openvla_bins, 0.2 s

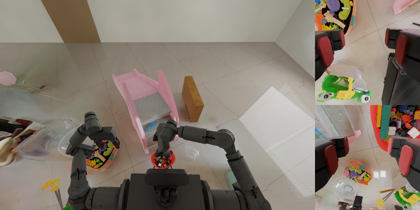R -11 349 1136, -20 55 81, 11 84 -53, 106. L -394 345 1147, 0 62 78, 100 1 -1, 106. Camera 1623, -1 -63 -77

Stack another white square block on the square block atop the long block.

127 133 132 128 128 129 255 128 128 128 128 128 128 255
